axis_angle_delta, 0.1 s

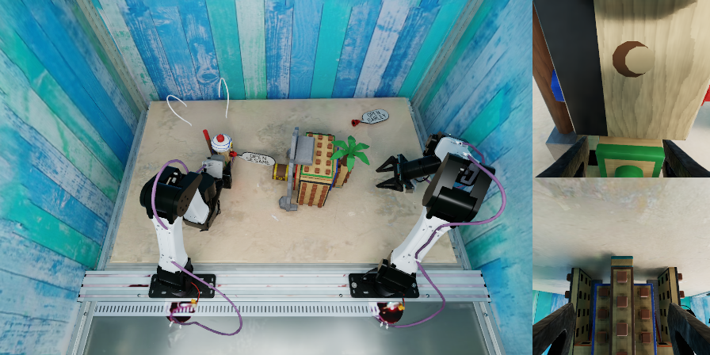R 331 -335 82, 12 71 -69, -99 16 0, 57. L 413 205 58, 97 -17 -19, -17 -98 0, 47. Camera -152 25 943, 49 2 -87, 0 -100 -2

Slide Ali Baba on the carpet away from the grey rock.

right position: 0.0 0.0 0.0; gripper: 5.8
left position: -2.5 0.3 -0.6; rotation: 0.26 0.96 0.00 2.2; gripper: 4.8
